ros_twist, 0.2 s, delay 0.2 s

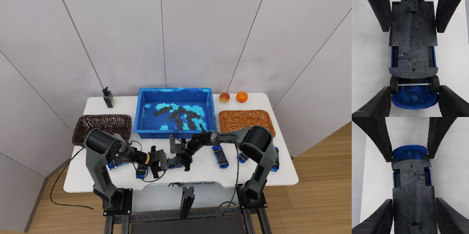R 169 5 72, -4 42 -91, 100 7 -2, 44. L 160 76 42, 6 -64 -76, -99 -11 1, 49. Camera -192 35 1018, 55 -2 -84, -4 -100 0

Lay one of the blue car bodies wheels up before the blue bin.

right_twist: {linear: {x: -0.003, y: 0.028, z: -0.009}, angular: {x: 0.04, y: 0.04, z: 0.04}}
right_gripper: {position: 0.034}
left_twist: {linear: {x: 0.003, y: 0.000, z: 0.000}, angular: {x: 0.00, y: 0.00, z: 0.00}}
left_gripper: {position: 0.039}
